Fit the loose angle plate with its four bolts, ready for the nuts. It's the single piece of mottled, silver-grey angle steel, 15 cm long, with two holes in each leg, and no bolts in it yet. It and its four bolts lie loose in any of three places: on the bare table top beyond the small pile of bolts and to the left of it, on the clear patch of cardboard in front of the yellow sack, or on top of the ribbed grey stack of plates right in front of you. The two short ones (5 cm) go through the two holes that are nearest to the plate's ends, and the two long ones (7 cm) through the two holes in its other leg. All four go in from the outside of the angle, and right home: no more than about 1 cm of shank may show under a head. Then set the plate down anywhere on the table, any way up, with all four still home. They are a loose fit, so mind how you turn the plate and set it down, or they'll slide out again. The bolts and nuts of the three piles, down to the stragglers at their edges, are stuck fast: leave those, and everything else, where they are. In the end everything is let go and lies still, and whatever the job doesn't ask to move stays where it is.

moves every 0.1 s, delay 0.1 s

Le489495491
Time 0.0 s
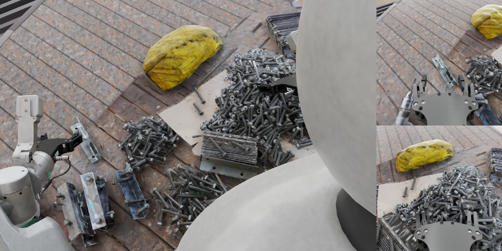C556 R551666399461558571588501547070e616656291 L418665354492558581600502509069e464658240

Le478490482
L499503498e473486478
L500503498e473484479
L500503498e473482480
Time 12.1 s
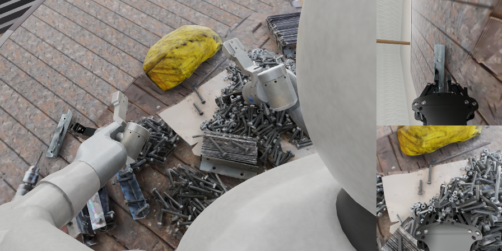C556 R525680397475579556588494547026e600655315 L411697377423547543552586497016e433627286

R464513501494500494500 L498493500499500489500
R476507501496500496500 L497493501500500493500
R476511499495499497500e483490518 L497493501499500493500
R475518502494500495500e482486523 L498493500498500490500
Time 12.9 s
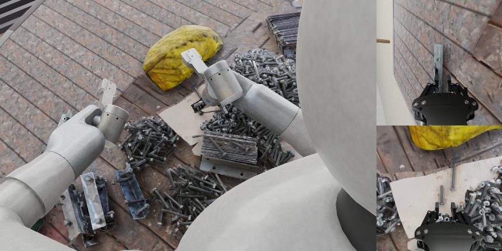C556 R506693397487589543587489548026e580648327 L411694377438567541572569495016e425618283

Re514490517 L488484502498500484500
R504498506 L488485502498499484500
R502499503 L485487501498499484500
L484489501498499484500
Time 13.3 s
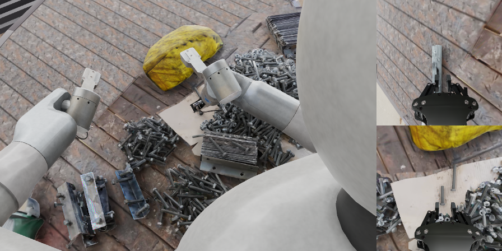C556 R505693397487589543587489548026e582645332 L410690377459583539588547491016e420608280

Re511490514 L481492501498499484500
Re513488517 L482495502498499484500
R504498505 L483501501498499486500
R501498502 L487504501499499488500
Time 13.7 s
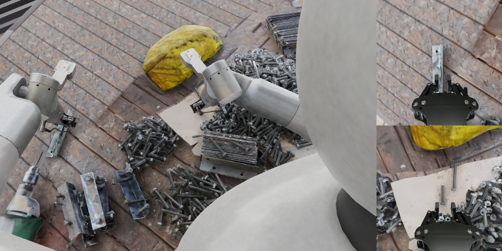C556 R505693397487589543587490548026e585643336 L405688378481591537597524490016e418602279

Re507492510 L492505501499499490500
Re508490512 L495503501499499495500
R502498504 L497503500499500496500
L500505500499501493500
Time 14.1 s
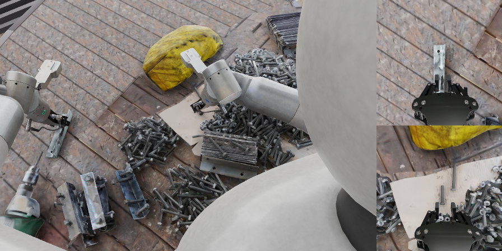C556 R505693397487589543587489548026e586640339 L402690378493593536599512491016e419601282

L497506500499500492500
Re506491509 L498507500498499493500
Re507489511 L498505500499499495500
R502498504 L499503500
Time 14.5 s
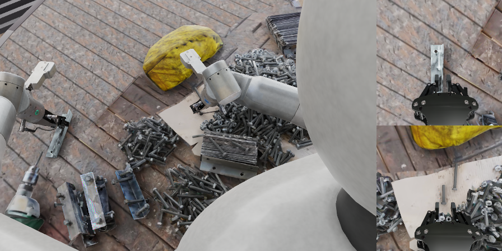C556 R505693396487590543587490548026e587639340 L402692378503594534600501491016e421602284

L499502498
L500502499
hold
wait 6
L501502500
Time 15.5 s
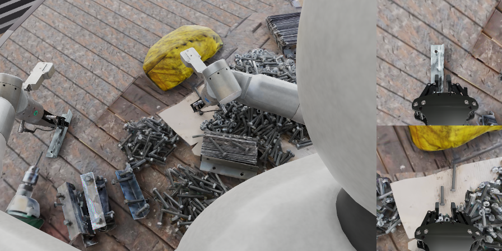C556 R505693397487589543587489548026e588637342 L402692378504594534600500491016e421602285

L501505500
L502506501499501500500
L501505501
L501505501
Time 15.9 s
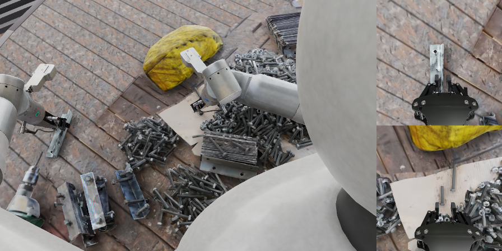C556 R505693397487589543587489548026e588637342 L402694378504594534599499490016e422603286

L500506500
L500506499
L500506500
L500506500
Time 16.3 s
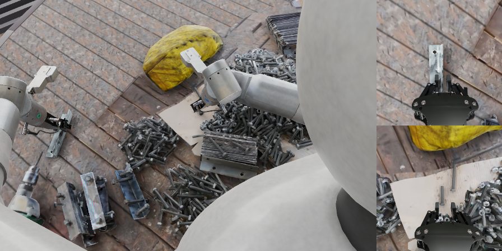C556 R505693397487589543587489548026e588637342 L402696378504594534599500490016e423604287

L500506500
L500506499
L500505499
L500503500
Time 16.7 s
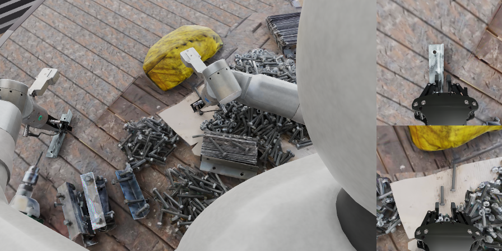C556 R505693397487589543587489548026e588637342 L402698378504594534599499490016e423605287

hold
hold
hold
hold
L500500500500500500483
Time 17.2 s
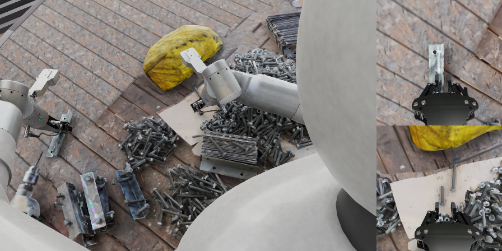C556 R505693397487589543587489548026e588637342 L402699378504594534599500490016e424605288

L500500500500500500483
L500500500500500500490
hold
hold
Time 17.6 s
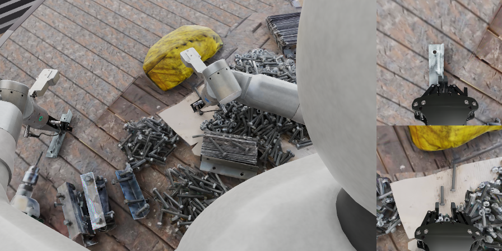C556 R505693397487589543587489548026e588637342 L402699378504594534599500490002e423605287

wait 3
L501499500501500506497
L502498500502500512498
L506497499502500516497
L507497499503500518497
L509499500503501518497
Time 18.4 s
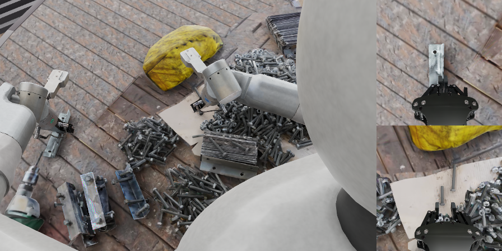C556 R505693397487589543587489548026e588637342 L402699378484592535598520491002e421606284

L508501499502501518497
L508501499502501518498
L509501500502501518497
L509503501502500518497
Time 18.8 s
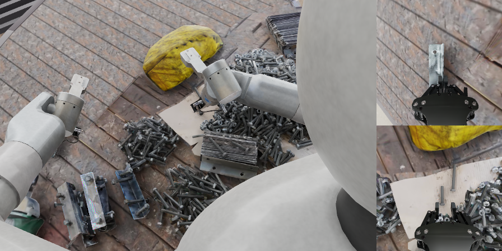C556 R505693397487589543587489548026e588637342 L403698378459583538588547491002e422610282

L509504501503500519497
L509505500502501518498
L509506500502501518497
L505504501501501511498
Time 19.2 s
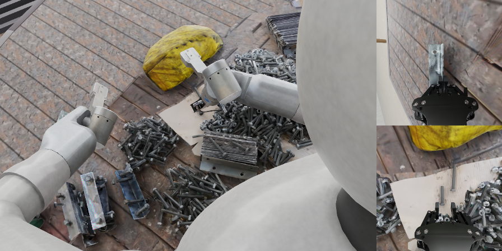C556 R505693397487589543587489548026e588637342 L405699378438567540571570493002e426617285

L504504499
hold
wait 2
L499500500500500500514
L499500500500500500506
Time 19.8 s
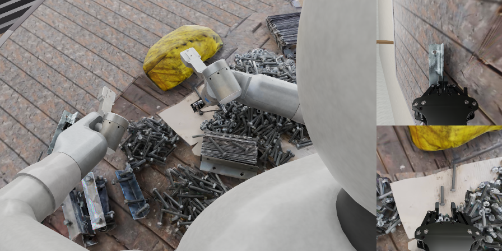C556 R505693397487589543587489548026e588637342 L407700378434563541567574493003e428620286

L503501500
L506501499
L510501499
L512500500
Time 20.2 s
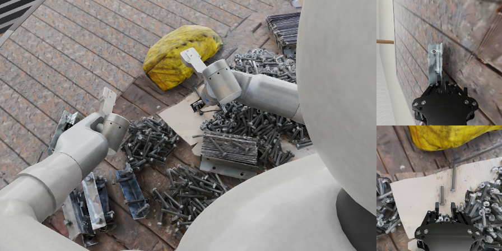C556 R505693397487589543587489548026e588637342 L407701377434563541566574493007e428620286

L513500500
L514499499
L511495501500500492500
L507492502499500484500
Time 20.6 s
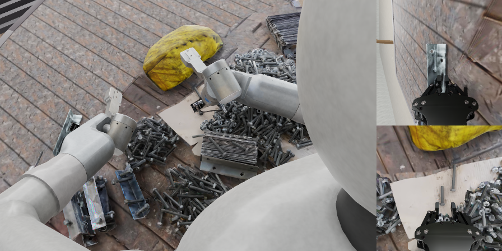C556 R505693397487589543587489548026e588637342 L413701377436565541568573492007e428620286

L498484508499499482500e485472498
L497483513499499482500e489471502
L490481513499500483500
L484483508499499482500
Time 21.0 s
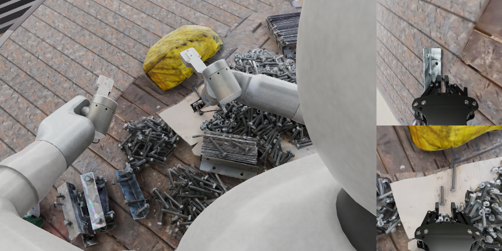C556 R505693397487589543587489548026e588637342 L415698379453579539584554491007e424613285

L479484502498498483500
L479486500498499483500
L480489498499499485500
L482491497499499488500
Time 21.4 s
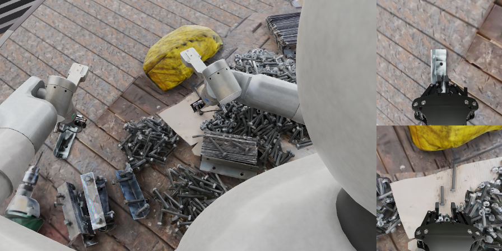C556 R505693397487589543587489548026e588637342 L410693380480591536596526489007e421604283

L486494497499499491500
L489495499500499494500
L492499499500499494500
L493502499499499493500
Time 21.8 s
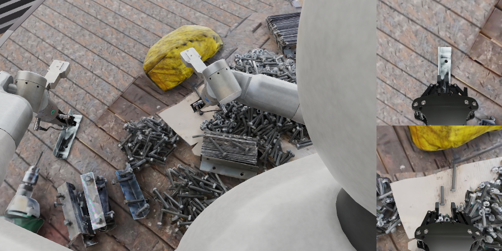C556 R505693397487589543587489548026e588637342 L406691379492593535599513490007e420601283

L493503499499500493500
L495502499500500493500
L494502498499500494500
L496502499499500497500
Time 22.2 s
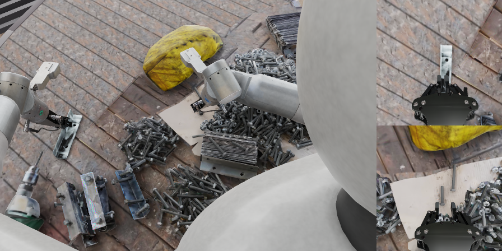C556 R505693397487589543587489548026e588637342 L404692378501594534599503490007e421601284

L498500502
hold
hold
hold
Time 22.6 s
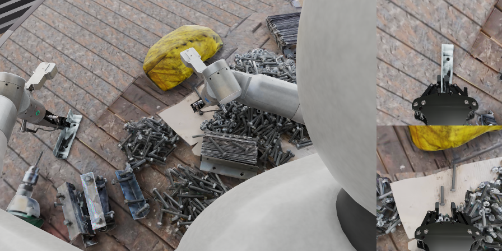C556 R505693397487589543587489548026e588637342 L403693378503594533599500490007e421601285

hold
R500502500 L501502500501500500518
R499505500 L501505500500500500518
R499506500 L501507499500500500513
R499506499e502495504 L500507500
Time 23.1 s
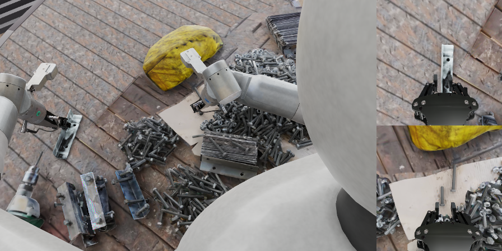C556 R505694397487589543587489548026e588637342 L403693378503594534599500490023e421602286

R498506498e502495505 L501508499
R500505502 L501508500
R500505501 L501507500
R499505500 L501506500
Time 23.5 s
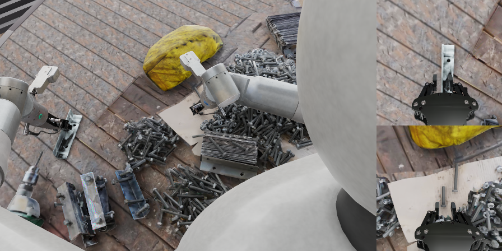C556 R505696397487589543587489548026e588636343 L403696378503594534599501490024e422603286

R499505499 L501507499
R499505499 L501507499
R499506499 L500508499
R499505498 L500507500
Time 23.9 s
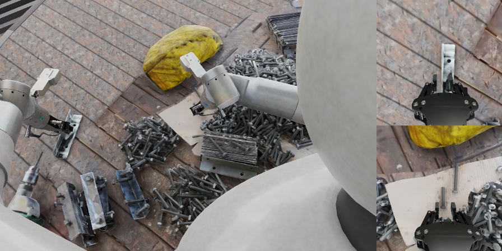C556 R505698398487589543587489548026e588636343 L403698378503594534599501490024e423604287

R499505498e501497503 L501507499
R499506498e501497503 L501507499
R500504501 L500506499
R500504500 L500503499
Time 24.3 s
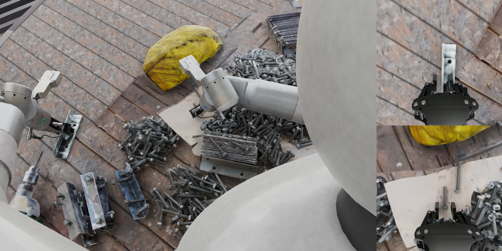C556 R504700397487589543587489548026e588635344 L403700378503594534599501490024e423605287

R500504500
R499503499
R500502499
hold
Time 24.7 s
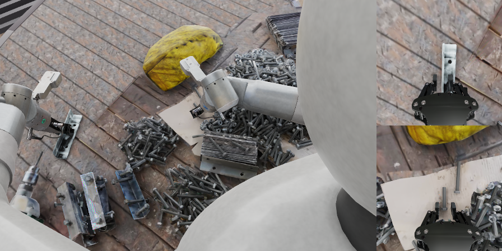C556 R505701397487589543587489548026e588635344 L403701378503594534599501490024e423605288

hold
R499501499
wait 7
R500501499499500500474 L500500500500501500475
R500502499499500500475 L500500500500501500475
R500501500500500500486 L499500501500500500485
R500501500500499500488
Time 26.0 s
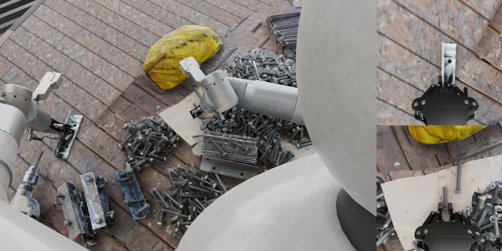C556 R505701397487589543587489548013e588635343 L403701378504594534599500489002e423605288

R500496500500500500488 L500494501
R501491500500500500488 L500489501
R500488500503493499490 L501485502502508502497
R499488502506486497490 L502484503504515504497
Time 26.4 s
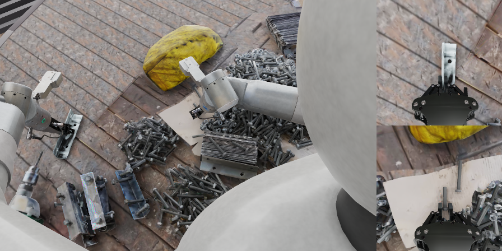C556 R504700396487590543587489548013e588635343 L404700377504594533599500489002e423605287

R499487501507484495490 L508483502504518504497
R498485499508484495490 L512482501504518504497
R495485498508484496490 L515482502504518504497
R495486497507484496490 L516483501504518504497
